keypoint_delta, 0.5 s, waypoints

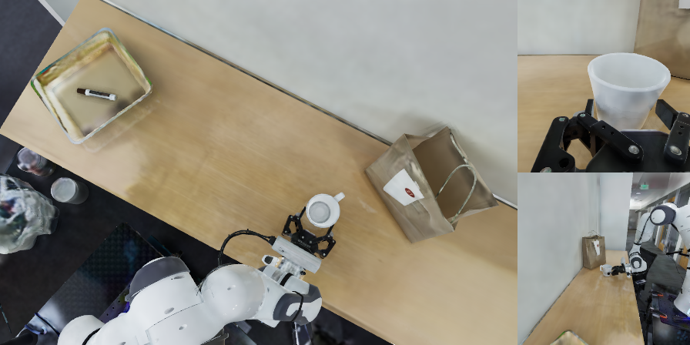R 168 1369 71, 49 28 83, 86 0 -51, 89. Camera 1408, -1 99 14, 100 1 0

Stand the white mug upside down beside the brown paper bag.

R512511521498508498498508498
